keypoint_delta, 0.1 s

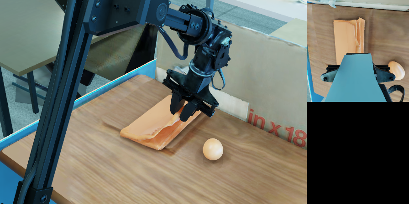R 47 474 682, -26 95 18, 78 32 -54, 9. Camera 519, 0 56 83, 100 0 0

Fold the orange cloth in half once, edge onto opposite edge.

R506500496508503498494498507
